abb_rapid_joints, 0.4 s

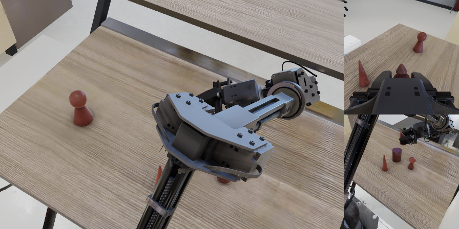R joints -12 36 -9 51 109 -141, 335 45 108, -40 82 -40, 87 48 12, 27. Camera -27 -108 585, 55 31 -78, 49 -87 0
MoveAbsJ [-11.7,35.9,-8.8,51.1,109.2,-140.6], vmax, fine, tool0;
g_MoveTo 27.4;

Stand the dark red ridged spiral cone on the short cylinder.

MoveAbsJ [-13.1,38.5,0.8,60.6,111.5,-139.8], vmax, fine, tool0;
g_MoveTo 20.9;
